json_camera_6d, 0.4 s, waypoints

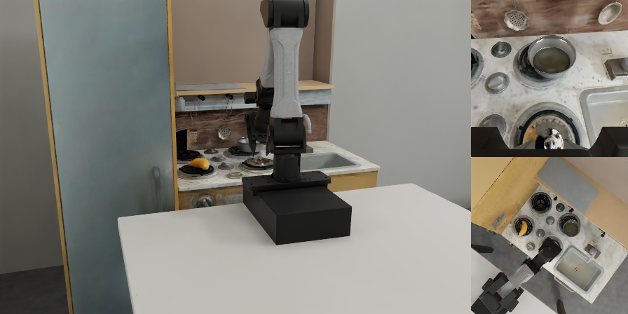R 76 -13 1432, -13 48 87, 98 -6 18, 40. Camera 426, 0 -96 -27
{"arm": {"position": [0.076, -0.013, 1.432], "rotation": [-0.141, -0.874, 0.465, 0.981, -0.060, 0.185], "gripper": 0.040}}

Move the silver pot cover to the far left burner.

{"arm": {"position": [0.076, -0.007, 1.432], "rotation": [-0.141, -0.873, 0.467, 0.981, -0.060, 0.185], "gripper": 0.040}}
